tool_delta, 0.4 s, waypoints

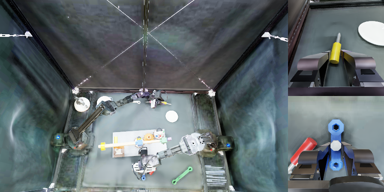R 21 1243 29, 1 98 -22, -100 1 1, 17. L 185 1242 558, 87 49 -8, -10 1 -100, 17. Camera 1256, 2 90 45, 100 -2 0

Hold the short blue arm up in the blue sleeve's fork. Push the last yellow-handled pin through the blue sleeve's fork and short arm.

R502503496499500499483 L509501499500501500483
